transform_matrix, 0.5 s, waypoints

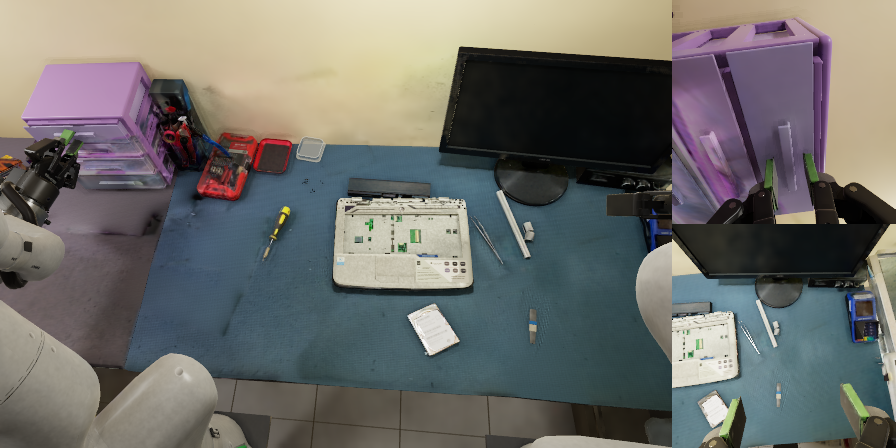R 349 -361 412, 50 -1 -87, 3 -100 2, 88. L 579 681 229, 98 -21 0, 0 1 100, 29. Camera -3 -5 983, 47 10 -88, 9 -99 -7
right matrix: 0.868 0.029 0.496 0.349 0.037 -0.999 -0.006 -0.361 0.495 0.023 -0.868 0.412; gripper: 0.088
left matrix: 0.211 0.000 0.978 0.579 0.977 0.008 -0.211 0.681 -0.007 1.000 0.002 0.229; gripper: 0.029

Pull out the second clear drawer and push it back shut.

left matrix: 0.210 0.000 0.978 0.557 0.978 0.002 -0.210 0.678 -0.002 1.000 0.000 0.179
